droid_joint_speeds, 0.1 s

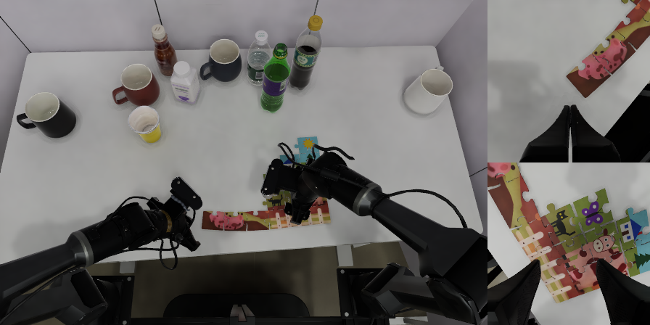R joints 37 85 -49 -2 54 -33, 205 -142 59, 7 7 -99, 95 -32 4, 62. L joints -53 72 -33 3 35 -11, 154 109 46, 20 -29 -94, -72 -69 6, 0. Camera -3 -2 848, 35 -3 -94, -2 -100 2

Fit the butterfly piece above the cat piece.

[0.02, -0.39, 0.22, -0.05, 0.00, 0.44, 0.38, 0.15, -0.16, -0.18, -0.01, 0.54, -0.19, 1.00]
